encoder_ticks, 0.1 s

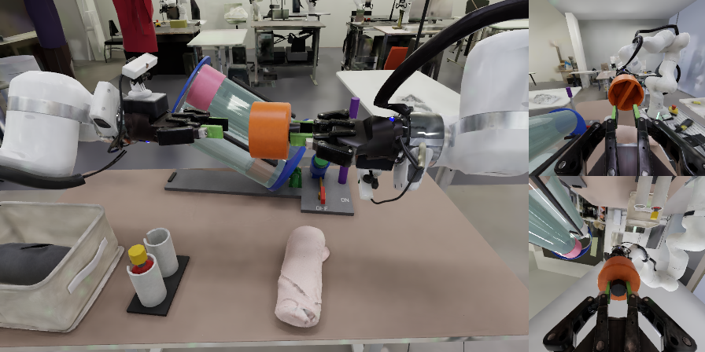R joints 26 -34 -9 -155 100 115 47, 369 -94 339, 15 99 0, -98 15 -15, 33. L joints -20 -13 6 -137 -91 96 121, 395 45 339, -16 -99 -1, -98 16 8, 34. Camera -94 -39 568, 82 1 -57, 0 -100 -2
2340,1658,1942,282,3188,3362,2582,33,1826,1905,2118,493,1011,3137,3428,34

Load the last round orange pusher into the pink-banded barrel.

2340,1658,1942,282,3188,3362,2582,0,1824,1905,2117,491,1008,3140,3479,35
